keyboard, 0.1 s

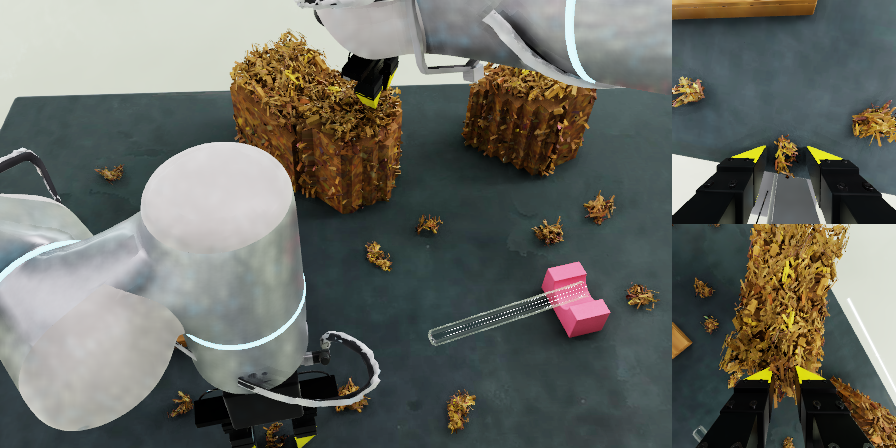R 38 519 670, -5 99 16, 49 -12 86, 19. L -81 677 286, 0 100 0, 98 0 19, 39. Camera 692, -2 75 66, 100 3 0

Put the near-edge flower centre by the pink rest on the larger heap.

R> z12 L> x39
